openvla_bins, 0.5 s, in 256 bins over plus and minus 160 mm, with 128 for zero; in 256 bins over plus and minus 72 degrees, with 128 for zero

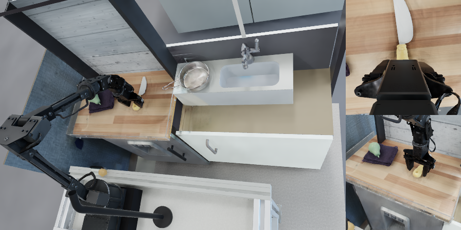R -128 -39 873, 39 35 85, 89 10 -45, 46. Camera 700, -39 -37 -85

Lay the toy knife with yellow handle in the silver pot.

130 130 132 128 128 128 0
